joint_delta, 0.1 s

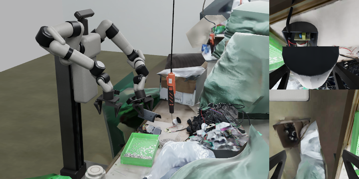R joints -71 89 -91 -128 -1 27 -55, 275 -290 150, -4 2 -100, 100 3 -4, 89. L joints -40 12 -61 -97 -80 -42 -69, 430 -125 108, 39 -17 -91, 36 93 -2, 67. Camera 933 -1644 832, -33 88 -34, 94 35 0

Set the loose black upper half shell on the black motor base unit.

R500500500500500500500499 L498484499512498498498485
